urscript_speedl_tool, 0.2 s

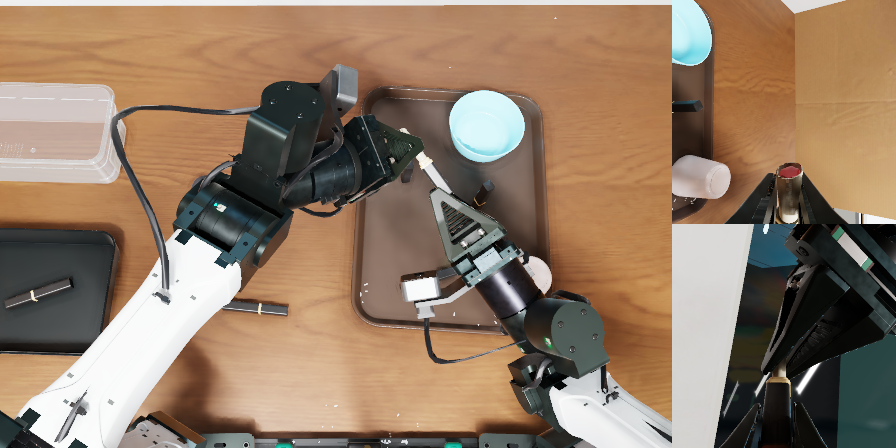R 118 621 253, -59 -30 75, -12 -89 -45, 14. L 84 598 301, 83 37 41, 42 -90 -4, 9. Camera 908, 0 94 34, 100 0 0

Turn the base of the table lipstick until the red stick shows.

speedl(in_tool([0.001, 0.003, -0.002, 0.00, 0.00, 0.00]), a=5) # right
rq_move(255) # right
speedl(in_tool([0.001, -0.001, 0.002, 0.00, 0.00, 0.00]), a=5) # left
rq_move(250) # left
